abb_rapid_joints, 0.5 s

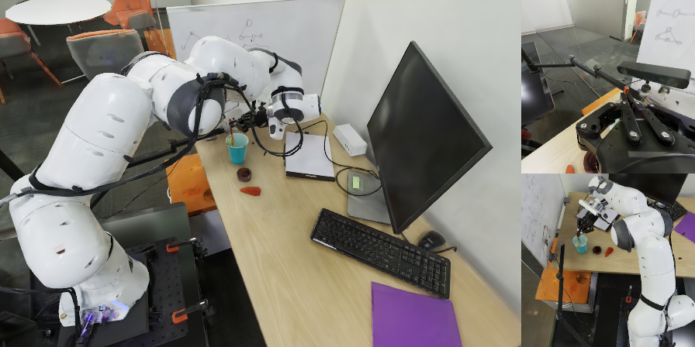R joints 25 45 1 -83 51 87 45, 437 448 212, -73 51 -44, 58 81 -2, 7. Camera 265 -341 821, 24 62 -74, 95 -31 4
MoveAbsJ [24.9,45.2,1.1,-82.5,50.6,86.8,44.6], vmax, fine, tool0;
g_MoveTo 6.6;

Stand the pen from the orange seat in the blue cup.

MoveAbsJ [24.7,52.1,1.0,-79.0,49.6,89.3,40.5], vmax, fine, tool0;
g_MoveTo 0.0;
